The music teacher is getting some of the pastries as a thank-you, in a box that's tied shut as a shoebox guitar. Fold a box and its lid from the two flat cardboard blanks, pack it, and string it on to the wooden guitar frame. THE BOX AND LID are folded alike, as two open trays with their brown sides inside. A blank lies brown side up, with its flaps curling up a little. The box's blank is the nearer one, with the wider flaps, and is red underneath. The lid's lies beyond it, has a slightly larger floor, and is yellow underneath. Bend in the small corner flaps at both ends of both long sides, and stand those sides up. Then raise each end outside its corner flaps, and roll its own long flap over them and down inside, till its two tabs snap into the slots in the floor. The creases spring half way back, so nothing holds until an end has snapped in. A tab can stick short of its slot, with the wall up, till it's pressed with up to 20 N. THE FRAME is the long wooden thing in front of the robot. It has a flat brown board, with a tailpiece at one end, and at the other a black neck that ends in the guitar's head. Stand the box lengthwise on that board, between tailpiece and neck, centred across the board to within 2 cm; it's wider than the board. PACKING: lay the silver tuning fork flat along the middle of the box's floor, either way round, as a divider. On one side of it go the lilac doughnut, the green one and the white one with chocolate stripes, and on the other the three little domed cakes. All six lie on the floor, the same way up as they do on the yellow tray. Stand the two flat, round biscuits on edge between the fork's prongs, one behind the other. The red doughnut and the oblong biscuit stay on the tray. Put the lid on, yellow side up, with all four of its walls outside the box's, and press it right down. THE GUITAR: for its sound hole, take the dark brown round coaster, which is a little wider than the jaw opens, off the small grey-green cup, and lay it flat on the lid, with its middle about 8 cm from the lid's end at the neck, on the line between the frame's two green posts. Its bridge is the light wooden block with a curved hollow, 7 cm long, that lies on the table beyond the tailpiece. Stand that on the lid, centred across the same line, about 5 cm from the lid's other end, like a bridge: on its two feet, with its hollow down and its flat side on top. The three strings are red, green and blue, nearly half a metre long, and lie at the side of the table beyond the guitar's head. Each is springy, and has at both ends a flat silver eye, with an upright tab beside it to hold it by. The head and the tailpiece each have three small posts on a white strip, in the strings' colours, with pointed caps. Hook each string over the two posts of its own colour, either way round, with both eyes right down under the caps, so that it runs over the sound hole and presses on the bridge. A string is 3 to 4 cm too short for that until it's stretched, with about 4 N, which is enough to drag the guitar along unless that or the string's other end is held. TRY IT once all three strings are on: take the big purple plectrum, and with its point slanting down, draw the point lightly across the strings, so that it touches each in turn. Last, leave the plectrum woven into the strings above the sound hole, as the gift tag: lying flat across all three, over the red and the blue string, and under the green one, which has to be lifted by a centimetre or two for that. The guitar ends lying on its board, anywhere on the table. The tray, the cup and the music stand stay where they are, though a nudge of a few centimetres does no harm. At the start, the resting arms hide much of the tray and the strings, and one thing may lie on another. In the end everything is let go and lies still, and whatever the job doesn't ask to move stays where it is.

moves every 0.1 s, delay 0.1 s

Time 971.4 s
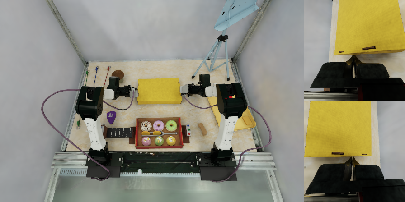C560 R538734405417544533499439579000 L466733405583543535500562422000

R514501503 L489515500
R514501503 L489515500497499501500
R514501503 L489515500497499501500
R514501503 L489514500497498501500
R514501503 L489514500498498501500
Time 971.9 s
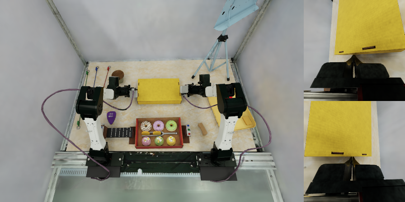C560 R538734405417544533499439579000 L465733405583543534500562422000

R514501503 L489514500498498501500
R513501503 L488514500498498501500
R511501503 L488515500498498501500
R509501503 L487516501498497502500
R509501503500502498500 L487516502498496503500
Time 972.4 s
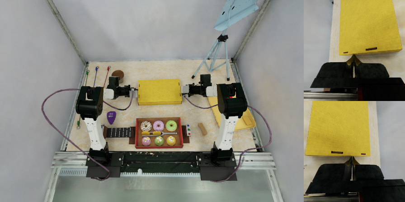C560 R539734405416544533499439579000 L466733404585542533500562422000

R509501503500502498500 L486516502498496503500
R507501503 L486516502498496503500
R506502502 L485517502498496503500
R506502502500503498500 L485517502498496503500
R506502502500503498500 L485517502498496503500
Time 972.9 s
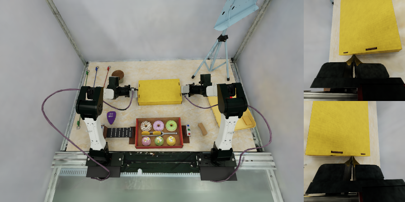C560 R539734405416544532498438579000 L466733404585542533499562422000

R506502502500503498500 L485517502498496503500
R507502502500503498500 L486517502498496503500
R507502502500503498500 L487515502498496503500
R507502503500503498500 L488511502498496503500
R506502502500503498500 L488508503499496502500
R506502502500503498500 L488507503499496502500
R506502502500503498500 L488507503499496502500
R507502502500503498500 L488507503499496503500
R507502502500503498500 L488507503499497503500
R506502502500503498500 L488507503499497502500
R506502502500503498500 L488507503499496502500
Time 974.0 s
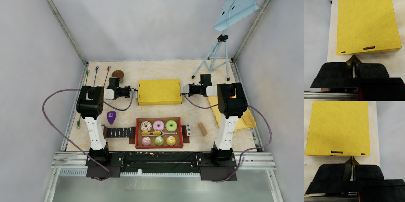C560 R539734405416544532498438579000 L466735404585542532499561421000

R506502502500503498500 L489507503499496502500
R506502502500502498500 L489507503499496502500
R506502502 L489507503499497502500
R506502502 L489507503499497502500
R506502502 L489507502499496502500
R505502502 L489507502499496502500
R505502502 L489507502499496502500
R505502502 L489508502499496502500
R504502502 L489508502499496502500
R504502502 L489508502498496502500
R504502502 L489508502498496502500
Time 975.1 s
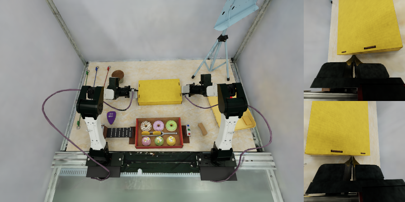C560 R539734405416544532498438579000 L466735404585542532499562422000

R504502502 L489508501498496502500
R504501502 L489508501498496502500
R504502502 L489508501498496502500
R503501502 L489508502498496502500
R503501502 L489508501498496502500
R503501502 L490508501498497502500
R503501502 L491508501498497502500
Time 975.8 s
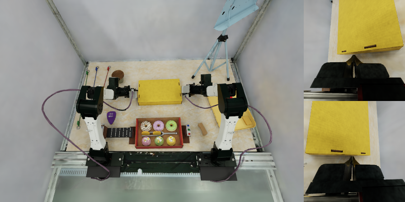C560 R539734405416544532498439579000 L465735404585542533499562422000

R503501502 L492508500498497502500
R503501502 L492508501498497502500
R503501502 L492508501498497502500
R502501502 L492508500498497502500
L492508500498497502500
L492508501498497502500
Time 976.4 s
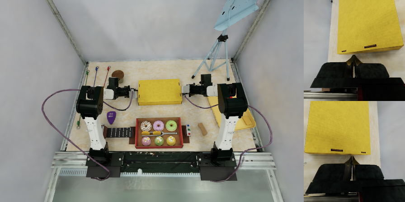C560 R540735405417545533498439579000 L465735404585542533499562422000

L492508501498497502500
L492508501498497502500
L492508501498497502500
L492508501498497502500
L493507501498497502500
L494505500499498502500
L496504500
L497503499
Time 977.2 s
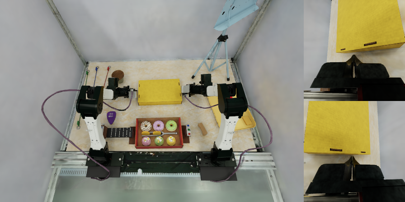C560 R540735406417545533498439579000 L464736405584543534500561421000

L498503499
R502499499495500500514 L496502498493499502514
R504499498489500500514 L495501496487498502514
R506499496483500500527 L493498496482498502527
R507502492479500500515 L492497495480498502515
R507508485475499500524 L492498491478498502524
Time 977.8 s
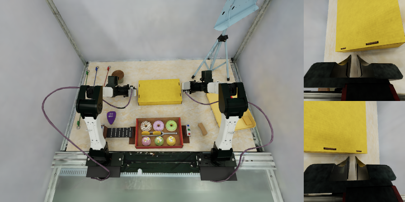C560 R541732408418547532499442581017 L463736405583546531500556417018

R506515480472498500515 L493500487476498501515
R505519478470498500525 L494502484474499501525
R505520475469498501516 L494504483473499501516
R504517474469498501525 L494503482473499501525
R504515474469498501516 L494501481473499501516
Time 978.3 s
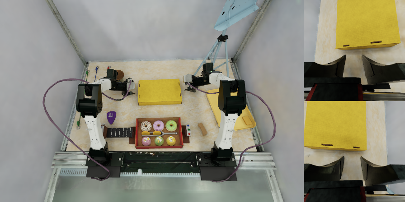C560 R545730409419555520498463593057 L461733405582553520502534406058

R504513474469498501526 L494500480472499500526
R503512474469499501516 L495499480472499500516
R497514473473499502515 L501502480476499500515
R492515473477499502505 L507503480481500500505
R490516475482499502500 L510503482486500500500
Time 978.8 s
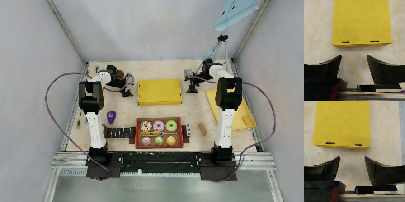C560 R546730408419559506497486599087 L459733403582557508503509400088

R489514481486500502500 L512501487491500499500
R488512486490500502500 L512500492494500499500
R485512488491500502500 L515500494496501499500
R483513488492499502500 L517501494496501500500
R483513489492499502500 L516502495497501500500
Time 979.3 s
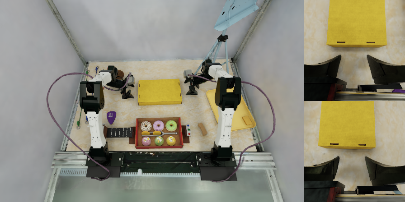C560 R546731405419559502497493600089 L460734401582557504504502400089

R486513489493500501500 L512502496
R489513489492500501500 L508502496
R491514489492500501500 L505502496
R492514488492500501500 L505502495
R492514488492500501500 L505502495
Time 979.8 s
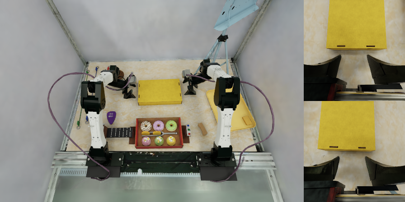C560 R544731406419559502497493600089 L462734401582557504504501400089

R492513488492500501500 L505502495
R492514488492500501500 L505502495
R492514488492500501500 L505502495
R492514488493500501500 L505502495
R492514488493500501500 L504502496
R492514487493500501500 L502502496
R492514486492499501500 L500502497
R492514485491499501500 L500502497
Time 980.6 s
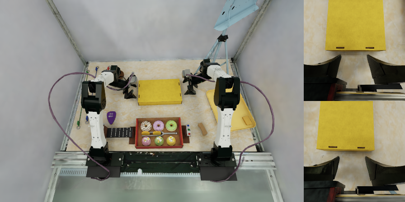C560 R544731406419559503497492600089 L463734401582557503504500400089

R492514485491499501500 L500502497
R492514485491499501500 L500502497
R492513485492499501500 L500502497
R492513485492499501500 L500502497
R492514485492499501500 L500502498
R492514485492499501500 L500502498
R492514485492499501500 L500502498
R492514485492499501500 L500502498
R500500500500500500500 L500500500500500500500
R500500500
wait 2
R499504496498499500500
R495510488494497501500
R493513484492496501500
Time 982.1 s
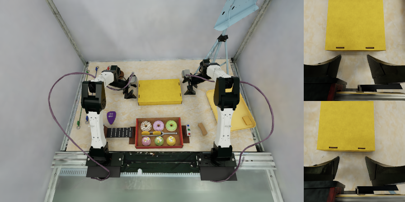C560 R543732406419559502497492600089 L463734400582557503504500400089

R494512485492497501500
R494508490495497501500
R495501495498498501500
R496499497
R497499498
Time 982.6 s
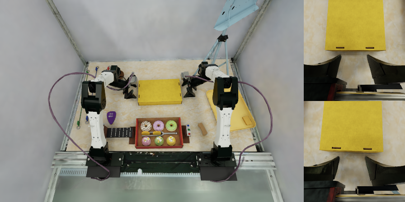C560 R542735402419559497495499600089 L463734400582557503504500400089

R497499498
R497499498
R497499498
R497499498
R497499498
R497499499
R497499500
R497499501
R498499501
R498499501
R498499501
R498499501
R498499501
R498499501
R498499501
R498499501 L503501499
R498499501 L508502498499498500500
R498499501 L510502498
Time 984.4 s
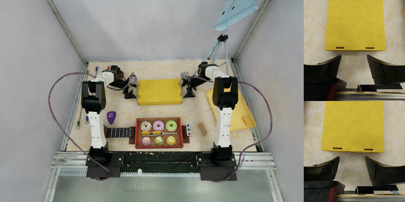C560 R542735402419559496494499600089 L464734400582557503504499400089

R498499501 L508500500
L504495505503498500500
L500493507504498500500
L499493506504499500500
L498492505503499500500
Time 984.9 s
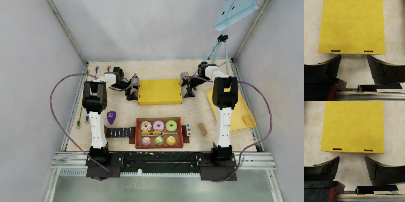C560 R542735402419559496494499600089 L467736399582557502505497400089

L498492504
L498492504503499500500
L498492504
L498492504
L498492504
L498492504
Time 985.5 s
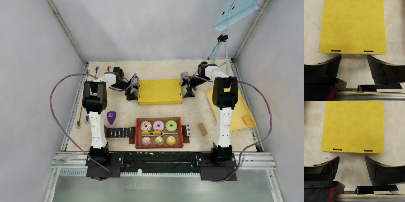C560 R542735402419558496494499600089 L467737399582557502505497400089

L498492504
L499493503
L499493503
L500493502
L499493502
